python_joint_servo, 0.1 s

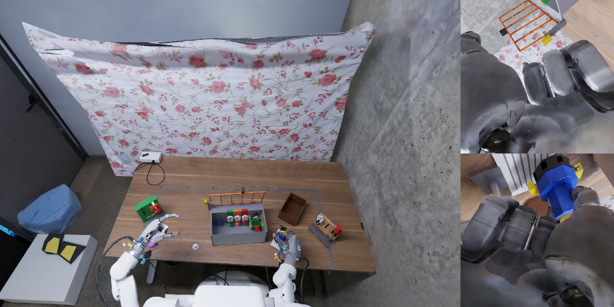R joints -98 -9 -9 -145 -38 -46 -8, 406 -256 107, 57 33 -75, -42 90 7, 33, tips -53 -139 234, -51 -183 235, -22 -137 133, -3 -139 130, 16 -145 125. L joints 85 4 -41 -128 -14 -2 -56, 360 254 302, 10 -96 -25, 97 15 -19, 74, tips -85 122 221, -86 209 221, -35 144 124, -15 144 123, 4 153 118. Camera -81 -19 1332, 65 3 -76, 3 -100 -2
right.servo_j([-1.703, -0.160, -0.158, -2.526, -0.671, -0.808, -0.142])
right.gripper.move(0.033)
right.move_thumb(-0.053, -0.139, 0.234)
right.move_index(-0.051, -0.183, 0.235)
right.move_middle(-0.022, -0.137, 0.133)
right.move_ring(-0.003, -0.139, 0.130)
right.move_little(0.016, -0.145, 0.125)
left.servo_j([1.485, 0.066, -0.710, -2.234, -0.247, -0.030, -0.984])
left.gripper.move(0.074)
left.move_thumb(-0.085, 0.122, 0.221)
left.move_index(-0.086, 0.209, 0.221)
left.move_middle(-0.035, 0.144, 0.124)
left.move_ring(-0.015, 0.144, 0.123)
left.move_little(0.004, 0.153, 0.118)

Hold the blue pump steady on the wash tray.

right.servo_j([-1.851, -0.175, 0.003, -2.619, -0.501, -0.609, -0.071])
right.gripper.move(0.000)
left.gripper.move(0.077)
